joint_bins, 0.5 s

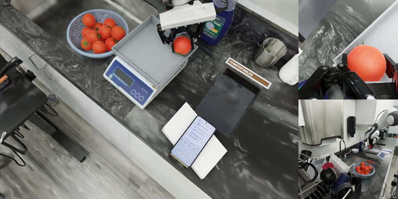R joints -25 53 -20 -77 0 139 -81, 572 -547 109, -2 -33 -94, -68 69 -23, 58. Camera 135 -717 672, 35 22 -91, 63 -78 6

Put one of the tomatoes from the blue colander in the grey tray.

127 127 129 127 126 128 129 53
